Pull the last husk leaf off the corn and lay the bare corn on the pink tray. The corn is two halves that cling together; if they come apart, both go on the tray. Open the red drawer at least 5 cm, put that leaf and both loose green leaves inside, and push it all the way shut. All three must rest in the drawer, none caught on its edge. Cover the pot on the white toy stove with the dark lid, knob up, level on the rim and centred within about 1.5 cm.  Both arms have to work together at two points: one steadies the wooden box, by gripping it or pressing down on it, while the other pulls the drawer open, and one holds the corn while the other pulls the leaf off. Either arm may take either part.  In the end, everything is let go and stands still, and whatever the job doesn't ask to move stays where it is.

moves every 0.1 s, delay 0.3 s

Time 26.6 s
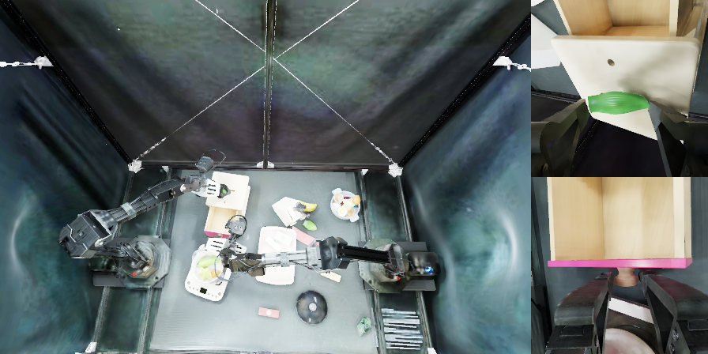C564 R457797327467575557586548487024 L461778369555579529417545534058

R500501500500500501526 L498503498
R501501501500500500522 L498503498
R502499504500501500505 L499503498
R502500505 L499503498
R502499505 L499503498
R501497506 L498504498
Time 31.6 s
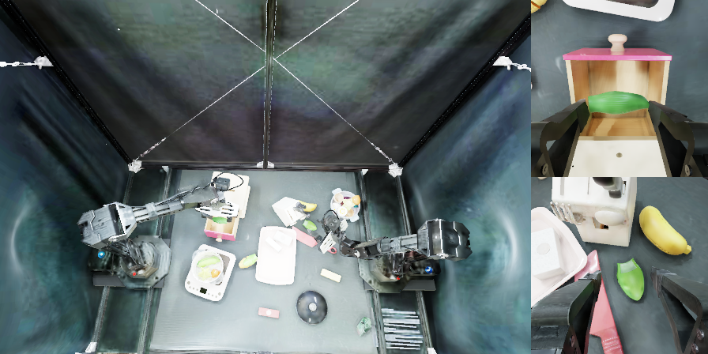C564 R550795340439555557570502572049 L459780340500600499401500516058

R506511502499501496500
R505509502499501497500
R505508501499501497500
R505508501499502498500
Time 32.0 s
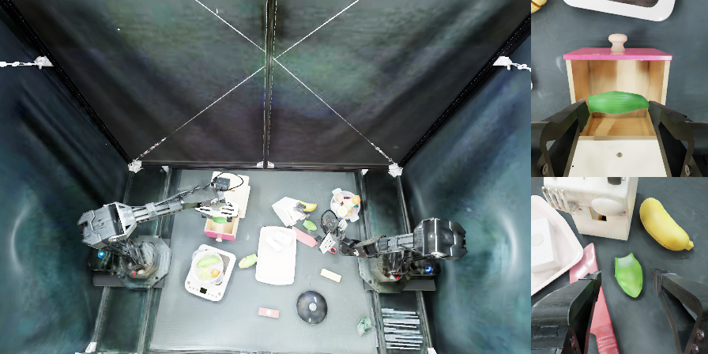C564 R551798340440558556568500573049 L459780340500600500401500516058

R505508501499502498500
R504505501
R503503501
R502502501
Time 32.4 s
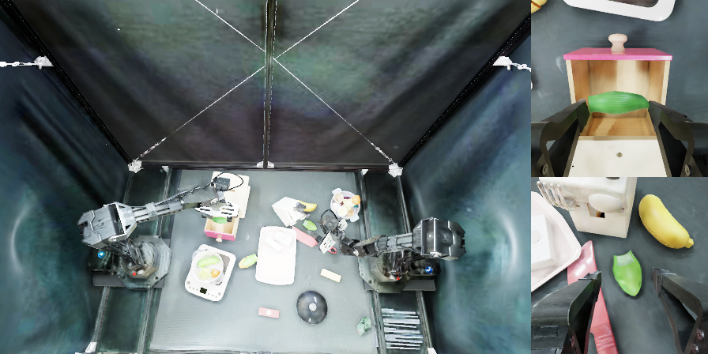C564 R551799340441559556569500573049 L459780340500600500401500516058

hold
hold
hold
hold
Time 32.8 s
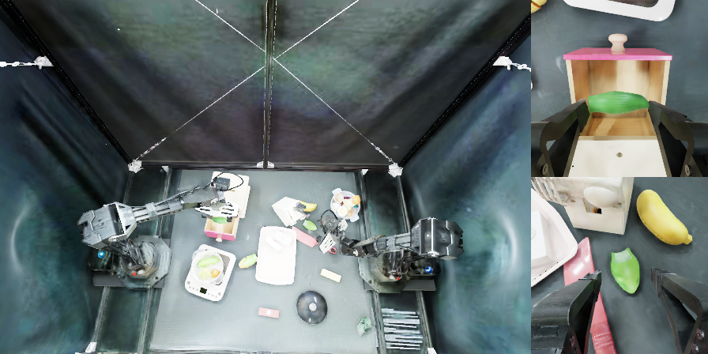C564 R552800340442560556569499572049 L459780340500600500401500516058

R498501502 L500510499
R496502504501500501500 L499520499
R493503507 L498525499
R490503508501500503500 L498526498
R488501507501501503500 L498524499
R490502506 L499522498
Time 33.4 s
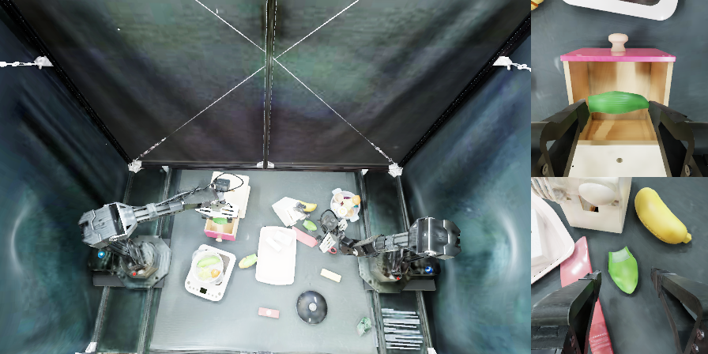C564 R552802341443560556569499572049 L459785340501600500401501516058

R490500504 L499517499
R491501503 L500514500
R492501503 L500512499
R492501503500500501500 L500512499
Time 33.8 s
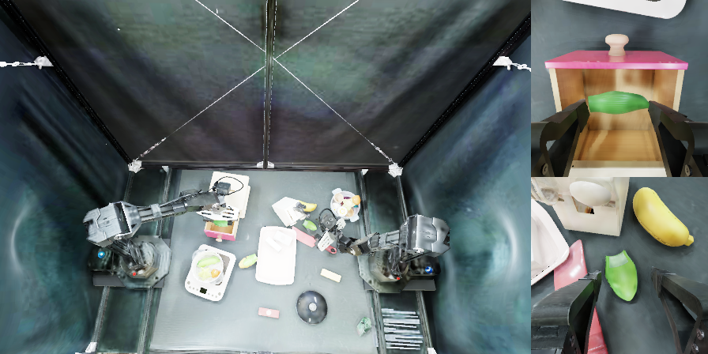C564 R551804343443559557570499571049 L459791340501600500401501516058

R494499503 L500509499
R494499502 L500509500
R494501501500500500500 L500510499
R493501502 L500511500
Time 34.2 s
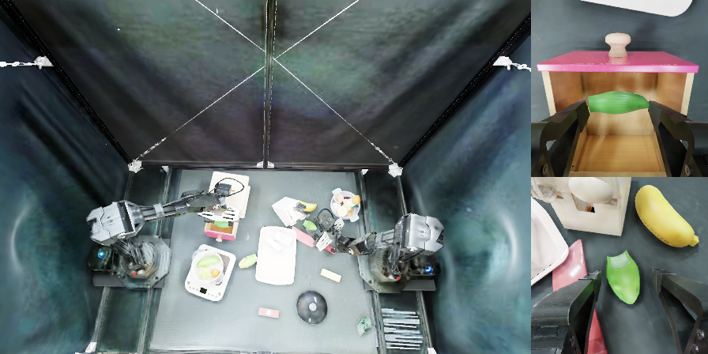C564 R550805343443559557570499571049 L459794340501600500401501516058

R493499501 L500508500
R494498501 L499506499
R494496501 L499504499
R493496501 L499504499
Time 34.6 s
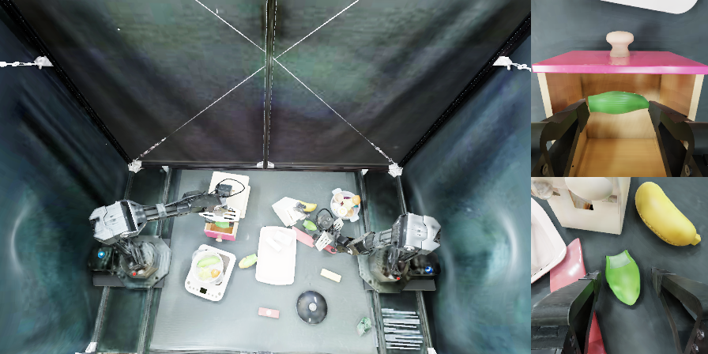C564 R550806344444560556570499571049 L460796340501600500401501516058

R494496501 L499504499
R494497501 L499503499
R496497500 L500502499
R497498500 L499502499
R498498500
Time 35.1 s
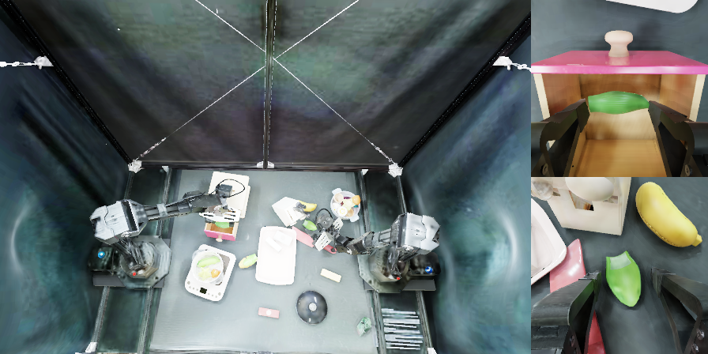C564 R549806344443560557570499571049 L460797340501600500401501516058

hold
hold
hold
R500502500499499499500
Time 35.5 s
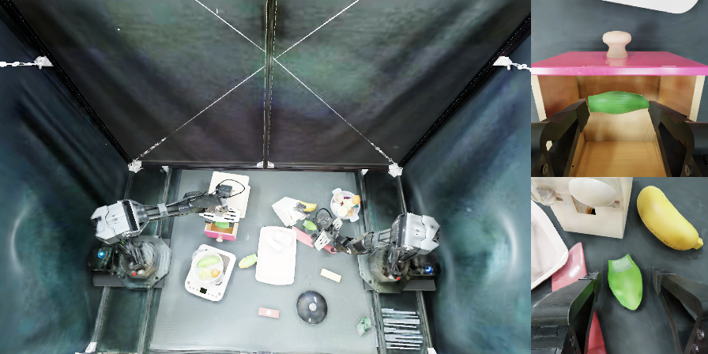C564 R549806344443560557570499571049 L460797340500600500401500516058

R500504499
R501506500499500498500
R503508501499501497500
R503509501499501497500
R503509501499500496500
R504510500499500496500
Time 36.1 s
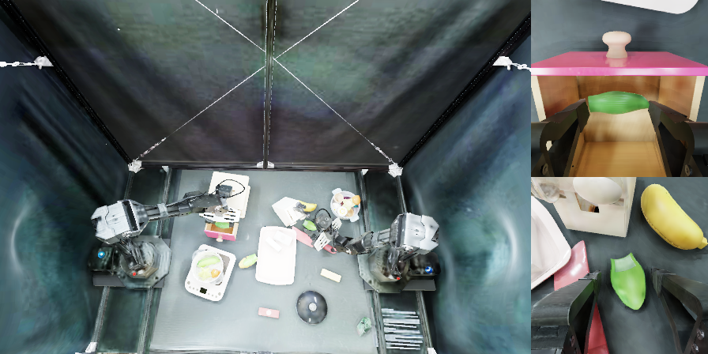C564 R548807344443561556570499572049 L460797340500600500401500516058

R504510500499500496500
R500500500500500500500
R500500500
hold
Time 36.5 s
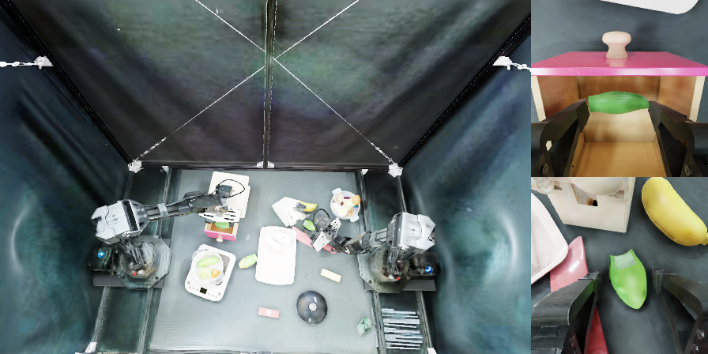C564 R548808344444562555569498572049 L459797340500600500401500516058

hold
R501500500500500500460 L501500500500501500514
R501501500500500500460
R502501500500500499465
R502501501500501499466
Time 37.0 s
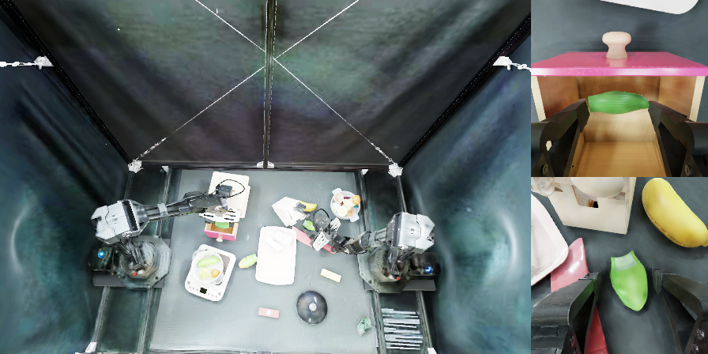C564 R548808344444562555569498572042 L459797340500600500401500516059

R501500500500500500466
R500500500500500500466
hold
hold
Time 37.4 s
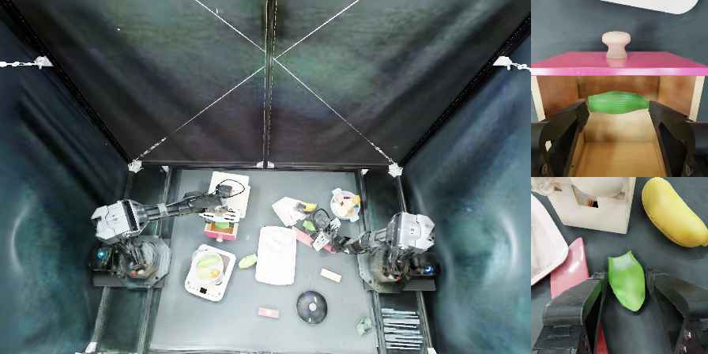C564 R548808344444562555569498572036 L459797340500600500401500516059

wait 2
L500498500
L500496500
L499495500
L500493500
L500494500
L501494501
R504487494502498503490 L501480502503501495500
R508474488505495505490 L502466502505501491500
R504463476509489506490 L504450498508503486496
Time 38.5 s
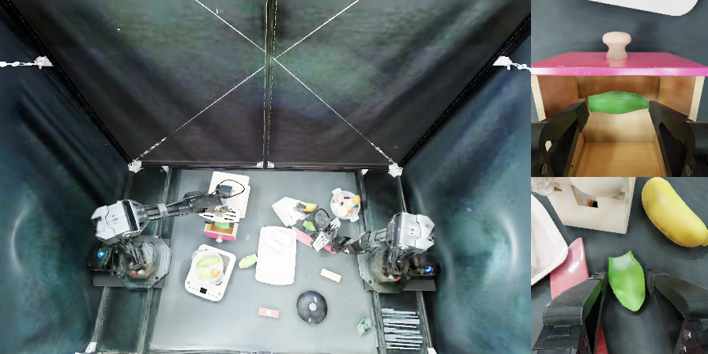C564 R548808344444562555570498572036 L459797340500600499401500516059

R497458466511485507490 L504444493509504485493
R493463463511484506490 L505459481508509489500
R491470465509486505490 L505479471505512495500
R492475469508488504490 L506491467504514499500
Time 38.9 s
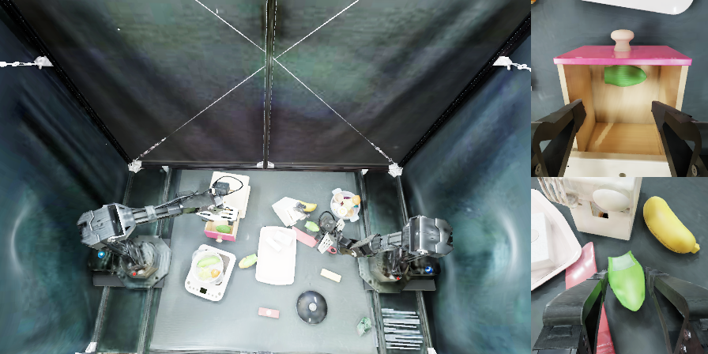C564 R548797337435553554562496578036 L461783339513599506403512519061

R488476471508489502490 L506494468504514500500
R484476473509491501490 L506495468504514500500
R480475474508492501490 L505496469504513500500
R472477481508497499490 L506496466504514500500
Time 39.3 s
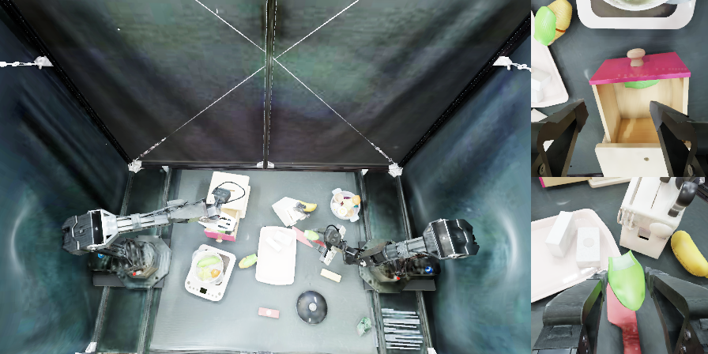C564 R545787326424544548549488587036 L464778328518598509408514536061

R467480488509502495490 L506495464504515500500
R470485493508504495490 L506495469504513500500
R469489499506506493490 L508494469504513499500
R466492504506509491490 L510494467504514498500
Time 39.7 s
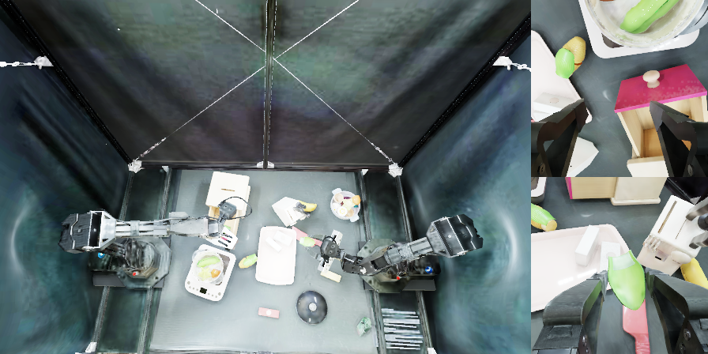C564 R537780320423541550544476587036 L466777315519598509416512553061

R468494506505510492490 L511493468504513498500
R468496509503511491490 L512493466504513498500
R467496511501511490490 L512493465504513498500
R467496512500512491490 L512493466504513497500
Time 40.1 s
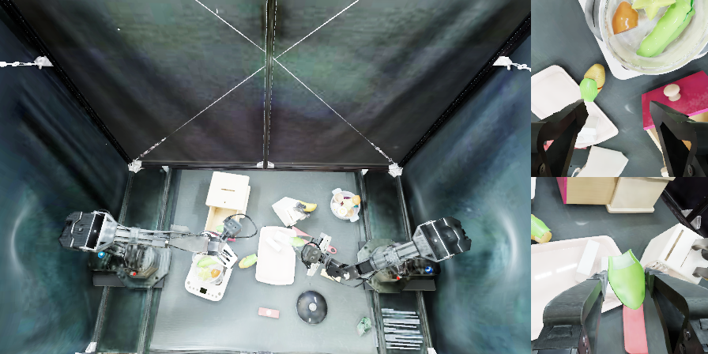C564 R527778320433545559547464581036 L468776303521597510427509567061

R466496512498511492490 L512493465504513497500
R465495511497510491490 L513494464504513497500
R465494511496510492490 L513494462504513497500
R463494512493509492490 L511500472505510498500
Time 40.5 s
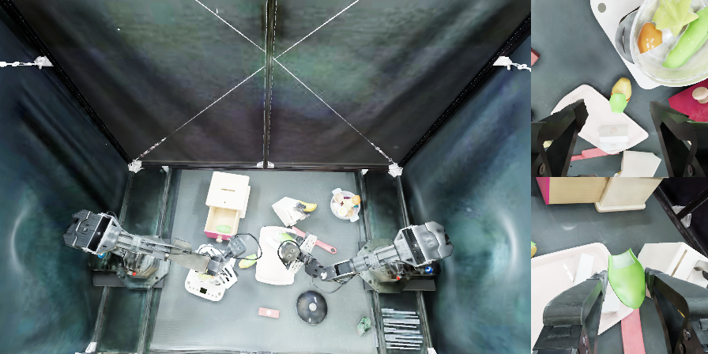C564 R517778324448552568551455574035 L471775291524596510439507579061

R460494513491508491490 L508506481506507500500
R464493512492506494490 L507507490505504501500
R464492511490504495490 L505502496503502500500
R460491510488502495490 L504498500
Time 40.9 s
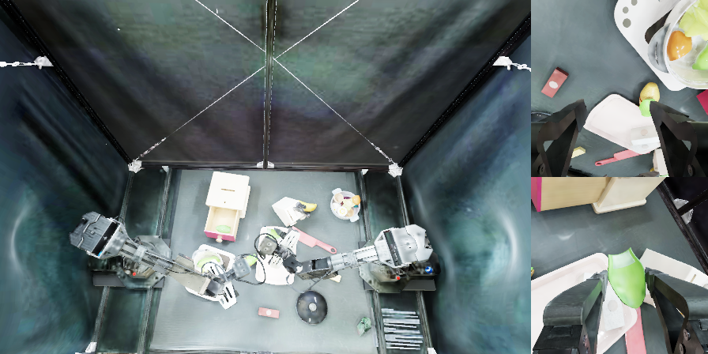C564 R507778327461561569551452571035 L473776280526596511450504586061

R463491509488501497490 L503496501
R463491512487499498490 L504496501
R461489512486496498490 L503496501
R464489510488496500490 L504496501
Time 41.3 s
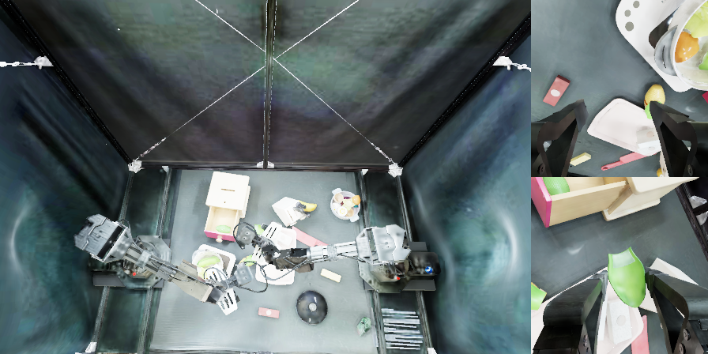C564 R494778332473575561548456576035 L474778278525596514453500588061

R463488511487494502490 L503497501
R459487511486491502490 L502498501
R465486509488492503490 L501498501
R465486512489490505490 L501498501
